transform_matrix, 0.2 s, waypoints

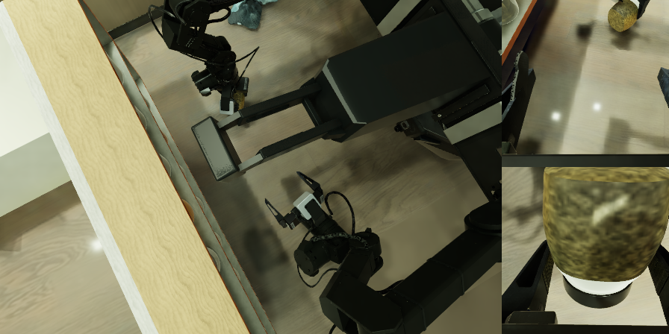R 236 -291 53, -7 2 -100, 82 -56 -6, 71. L 269 80 267, 22 -89 -40, -97 -24 1, 101. Camera 382 118 1055, -8 -16 -98, -89 46 0
right matrix: 0.563 0.823 -0.066 0.236 0.826 -0.564 0.018 -0.291 -0.023 -0.065 -0.998 0.053; gripper: 0.071
left matrix: 0.107 -0.970 0.217 0.269 -0.389 -0.242 -0.889 0.080 0.915 0.011 -0.403 0.267; gripper: 0.101

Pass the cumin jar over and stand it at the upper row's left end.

right matrix: 0.719 0.672 -0.178 0.243 0.694 -0.708 0.131 -0.259 -0.038 -0.217 -0.975 0.078; gripper: 0.054
left matrix: 0.084 -0.978 0.189 0.266 -0.375 -0.206 -0.904 0.073 0.923 0.005 -0.384 0.263
